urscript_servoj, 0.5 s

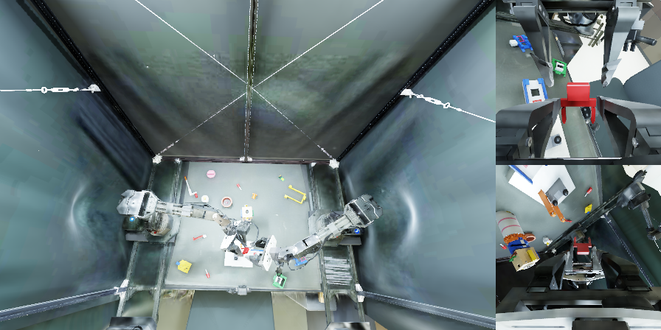R joints 30 -8 26 -58 33 -70, -143 -29 257, 2 83 -56, -79 36 50, 55. L joints -2 0 20 -63 38 47, -141 6 238, -60 -60 -53, -79 36 49, 42. Camera -196 16 1252, 43 -2 -90, 1 -100 3
servoj([0.5193, -0.1376, 0.4573, -1.0040, 0.5713, -1.2304]) # right
rq_move(33) # right
servoj([-0.0342, 0.0024, 0.3516, -1.0995, 0.6710, 0.8260]) # left
rq_move(87) # left

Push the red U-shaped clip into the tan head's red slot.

servoj([0.4922, -0.0945, 0.4308, -1.0315, 0.5388, -1.2071]) # right
rq_move(37) # right
rq_move(129) # left
